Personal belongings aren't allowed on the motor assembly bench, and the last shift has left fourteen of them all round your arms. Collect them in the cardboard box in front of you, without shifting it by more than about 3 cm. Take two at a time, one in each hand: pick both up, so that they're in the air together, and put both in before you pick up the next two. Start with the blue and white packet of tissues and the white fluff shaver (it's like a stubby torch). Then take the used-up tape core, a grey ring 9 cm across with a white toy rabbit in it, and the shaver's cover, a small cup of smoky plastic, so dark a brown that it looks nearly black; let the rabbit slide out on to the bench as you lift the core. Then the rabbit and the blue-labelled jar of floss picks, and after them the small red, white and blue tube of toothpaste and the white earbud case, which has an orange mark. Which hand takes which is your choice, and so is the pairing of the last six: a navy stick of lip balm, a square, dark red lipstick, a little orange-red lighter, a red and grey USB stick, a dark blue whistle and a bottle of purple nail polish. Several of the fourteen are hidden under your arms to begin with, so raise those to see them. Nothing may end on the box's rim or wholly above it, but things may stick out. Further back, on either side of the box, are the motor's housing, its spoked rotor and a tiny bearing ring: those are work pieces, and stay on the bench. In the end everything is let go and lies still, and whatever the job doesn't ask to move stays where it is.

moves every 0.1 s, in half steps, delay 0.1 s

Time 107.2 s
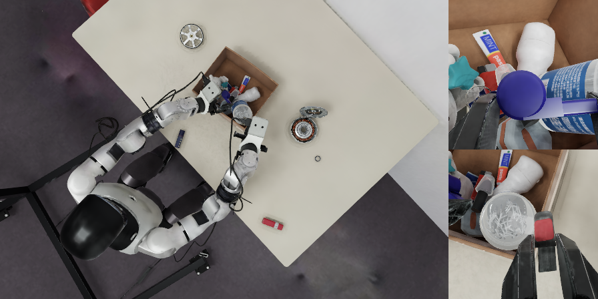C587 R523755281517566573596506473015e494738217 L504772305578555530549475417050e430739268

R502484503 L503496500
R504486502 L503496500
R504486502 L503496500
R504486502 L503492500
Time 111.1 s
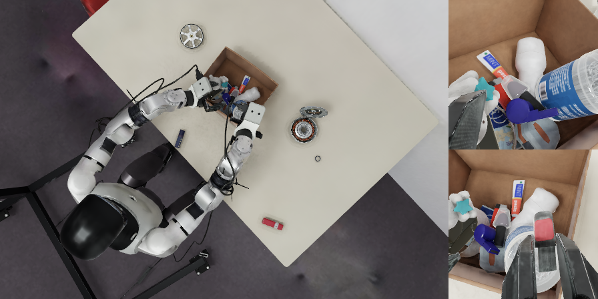C587 R519754295522561576593510466015e488736226 L496761305585551517527486405072e418739275

R466516548500506497490 L438494439511542512508
R465514543500506497490 L436500438510538513506
R474512532 L452502446507530510500
R476514528499506498490 L453510450506526511500
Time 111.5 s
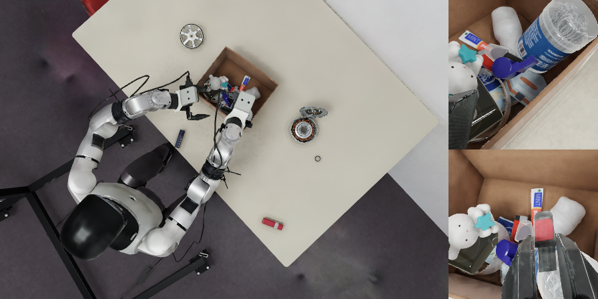C587 R513756302524561576592510463015e482735231 L485761296582557503506495400080e407740279

R477518527499506498490 L449522451504526512500
R471520529499506498490 L444528454505524514500
R478528521499508498490 L447534455504522512500
R486532515498508497490 L450540455504520512500
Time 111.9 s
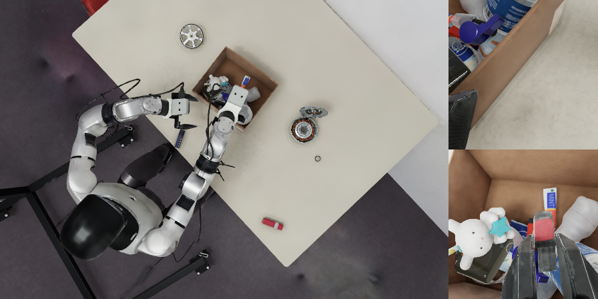C587 R509760306527562574590510459015e479735233 L476766288577563493492499400080e400741279

R490536513498510497490 L445546456503520515500
R495528506498506497490 L467526472503514508500
R496530505499504498490 L467528475503512508500
R501530502499504496490 L464532475503512508500
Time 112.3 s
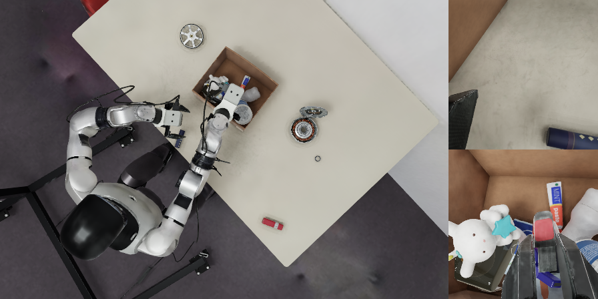C587 R507765308530562573588510454015e477736234 L468773282571569486481499402080e393742279

R498536501 L457538472503512510500
R498528501498502497490 L466530478503512508500
R500518503 L473524483505508506500
R498518501 L476520488504506505500
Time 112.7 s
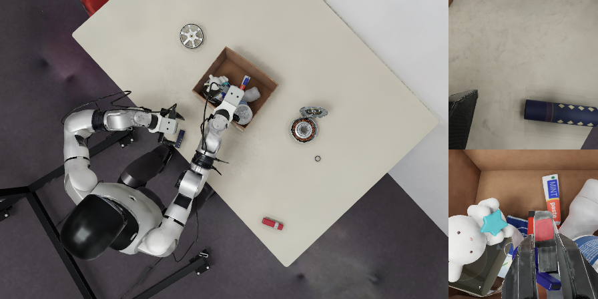C587 R508771307532563571587510452015e476738234 L461779276565574482474499404080e389742278

R498514501 L480516490502504503500
R497510502 L482512496502502503500
R494510502 L486510498502502503500
R495510504 L487510500
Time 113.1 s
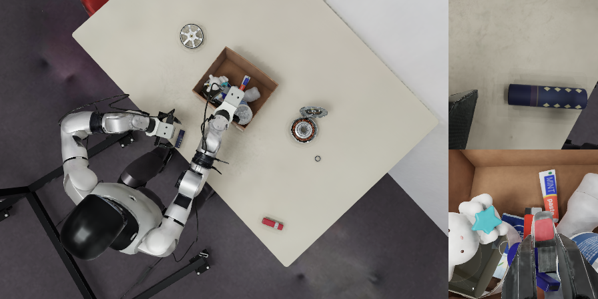C587 R508772307532563571587510451015e476738234 L458782274562576480470500405080e387743277

R495510504 L489510498500500503500
R496512501 L487510500500500503500
R497504502501496494490e499510498 L487508500
R496500505501496494490 L491506502
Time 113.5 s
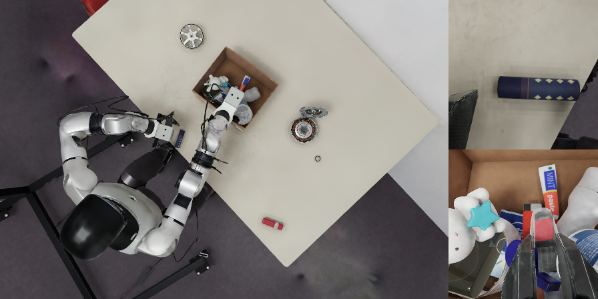C587 R508775307532563571587510451015e476738234 L456784273560577479468499405080e386743277

R494496505 L496502505
R494498505 L500498507
R495498504 L500498507
R495498504 L499498508
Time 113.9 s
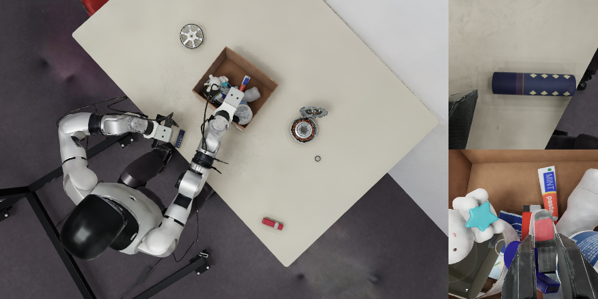C587 R508775307533563571587509452015e476739234 L456784272560577479468499405080e386743277

R495496504 L499500508
R495498504 L499498508
R495496504 L499498508
R495498504 L499500508
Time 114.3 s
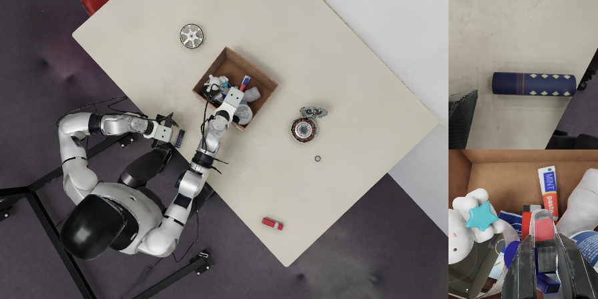C587 R508775307533563571587509452015e476739234 L456784272560577479468499405080e386743277

R495498504 L499498508
R495498504 L499498508
R495496504 L499498508
R495496504 L499500508
